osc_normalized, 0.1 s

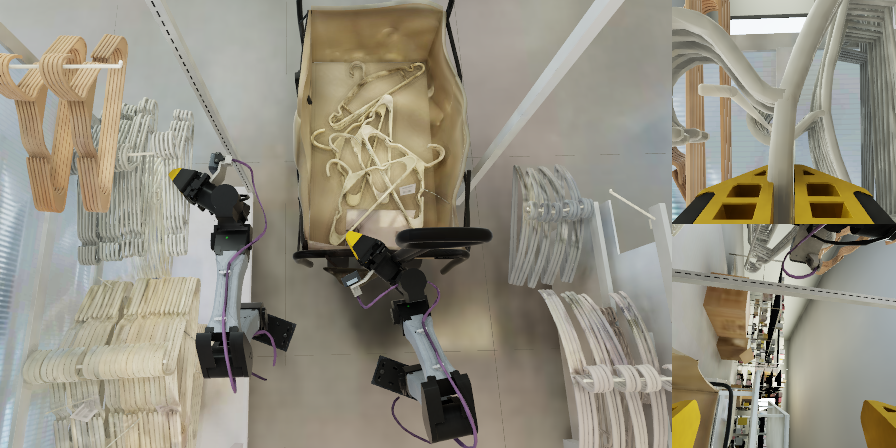R 262 50 595, 32 94 9, -17 -4 99, 79. L 249 476 665, 21 98 0, -2 1 -100, 5. Camera -2 -2 1658, 26 9 -96, 34 -94 1

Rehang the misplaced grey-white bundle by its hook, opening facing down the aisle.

[0.000, 0.000, 0.000, 0.000, 0.000, 0.000, -0.72, 0.001, -0.024, 0.009, -0.003, 0.068, 0.011, 1.00]
